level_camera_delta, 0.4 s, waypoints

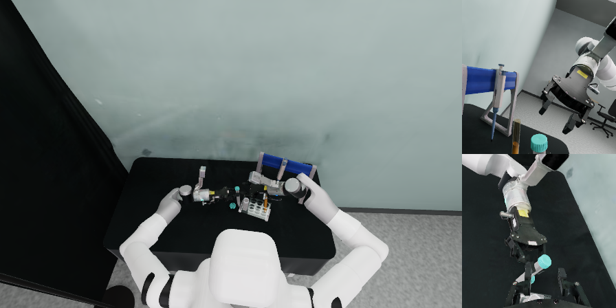R 79 938 552, -77 55 32, 23 -24 94, 37. L 41 1000 560, 100 -3 6, 4 -40 -92, 14. Camera 1215, 1 78 63, 100 -1 0

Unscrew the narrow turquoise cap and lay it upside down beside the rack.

R515494475524461479499 L513497453453513493486
